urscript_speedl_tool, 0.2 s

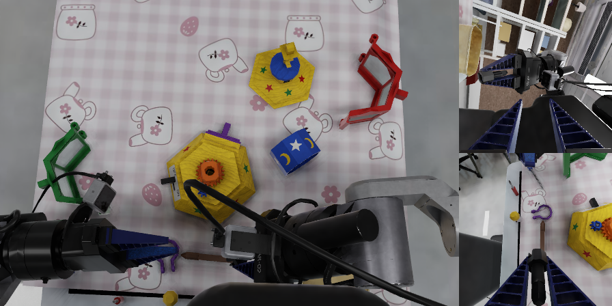R 13 844 14, -62 78 -9, 4 15 99, 26. L -90 761 30, 98 -20 8, -21 -93 29, 42. Camera 968, 0 98 21, 100 0 0

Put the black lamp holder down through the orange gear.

speedl(in_tool([0.101, -0.003, -0.042, 0.17, 0.70, 0.10]), a=5) # right
rq_move(254) # right
speedl(in_tool([0.000, 0.000, 0.000, 0.00, 0.00, 0.00]), a=5) # left
rq_move(152) # left
